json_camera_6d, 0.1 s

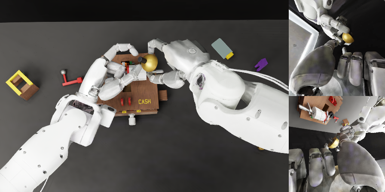R 21 -80 817, -52 9 85, -6 99 -15, 44, tips -53 -66 197, -49 -120 197, -23 -75 100, -5 -78 94, 15 -85 83. L -18 -85 787, 96 -28 -7, -23 -89 40, 25, tips -41 81 195, -40 114 195, -17 77 102, 2 78 96, 21 80 84. Camera 1026, 0 -23 -97
{"right": {"position": [0.021, -0.080, 0.817], "rotation": [0.851, 0.131, 0.509, -0.064, 0.987, -0.147], "gripper": 0.044, "thumb": [-0.053, -0.066, 0.197], "index": [-0.049, -0.120, 0.197], "middle": [-0.023, -0.075, 0.100], "ring": [-0.005, -0.078, 0.094], "little": [0.015, -0.085, 0.083]}, "left": {"position": [-0.018, -0.085, 0.787], "rotation": [0.173, 0.369, 0.913, -0.228, -0.887, 0.402], "gripper": 0.025, "thumb": [-0.041, 0.081, 0.195], "index": [-0.040, 0.114, 0.195], "middle": [-0.017, 0.077, 0.102], "ring": [0.002, 0.078, 0.096], "little": [0.021, 0.080, 0.084]}}

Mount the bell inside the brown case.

{"right": {"position": [0.021, -0.080, 0.817], "rotation": [0.851, 0.131, 0.508, -0.065, 0.987, -0.147], "gripper": 0.000, "thumb": [-0.053, -0.066, 0.198], "index": [-0.049, -0.120, 0.197], "middle": [-0.023, -0.075, 0.100], "ring": [-0.005, -0.078, 0.094], "little": [0.015, -0.085, 0.083]}, "left": {"position": [-0.016, -0.085, 0.788], "rotation": [0.172, 0.370, 0.913, -0.231, -0.886, 0.403], "gripper": 0.024, "thumb": [-0.041, 0.080, 0.195], "index": [-0.040, 0.114, 0.195], "middle": [-0.017, 0.077, 0.102], "ring": [0.002, 0.078, 0.096], "little": [0.021, 0.080, 0.084]}}
